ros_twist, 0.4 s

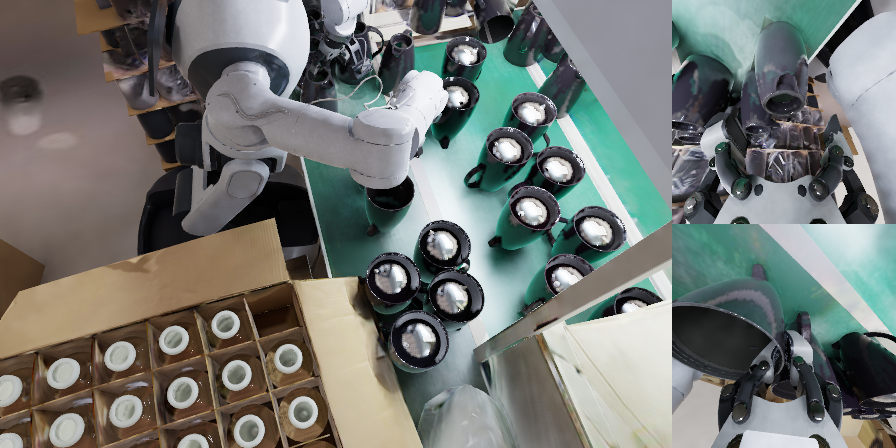R 373 -142 166, -2 3 -100, 71 -70 -3, 5. L 174 143 231, -21 15 -97, -74 -67 6, 103. Camera 129 -823 1147, 4 45 -89, 100 -8 0

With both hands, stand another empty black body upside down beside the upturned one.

right_twist: {linear: {x: 0.000, y: 0.000, z: 0.000}, angular: {x: 0.00, y: 0.00, z: 0.00}}
right_gripper: {position: 0.000}
left_twist: {linear: {x: -0.018, y: 0.006, z: -0.032}, angular: {x: 0.08, y: -0.02, z: -0.04}}
left_gripper: {position: 0.104}
